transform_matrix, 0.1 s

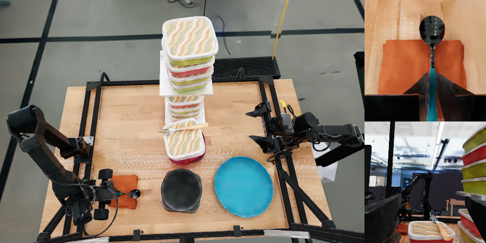R 3 -235 289, 0 94 35, 100 0 1, 80. L -192 282 50, 2 -56 -83, -100 2 -3, 8. Camera -256 16 968, 38 -2 -92, -4 -100 0
right matrix: -0.009 1.000 0.000 0.003 -0.349 -0.003 0.937 -0.235 0.937 0.009 0.349 0.289; gripper: 0.080
left matrix: -0.035 -0.999 0.017 -0.192 -0.826 0.020 -0.563 0.282 0.563 -0.034 -0.826 0.050; gripper: 0.008

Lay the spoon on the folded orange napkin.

right matrix: -0.010 1.000 0.001 0.003 -0.349 -0.004 0.937 -0.235 0.937 0.009 0.349 0.289
left matrix: -0.035 -0.999 0.017 -0.192 -0.829 0.020 -0.559 0.282 0.558 -0.034 -0.829 0.041; gripper: 0.000
